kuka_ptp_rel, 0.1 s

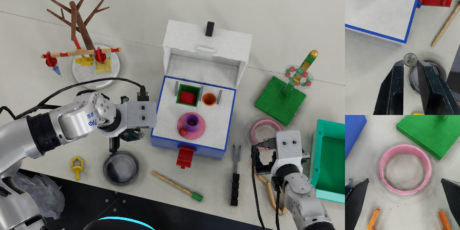R joints -44 -85 61 -3 86 9 -3, 331 -238 50, 72 22 -66, 29 -96 -1, 79. L joints -103 62 -81 -8 -65 58 -38, 283 62 125, 6 -41 -91, -97 -24 4, 14. Camera 74 -52 946, 30 6 -95, 18 -98 0

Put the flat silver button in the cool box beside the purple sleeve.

R: GRIP(79.9)
L: PTP_REL {A1 -0.68, A2 -3.70, A3 -1.19, A4 5.01, A5 2.99, A6 -3.01, A7 -3.87}
L: GRIP(0.0)
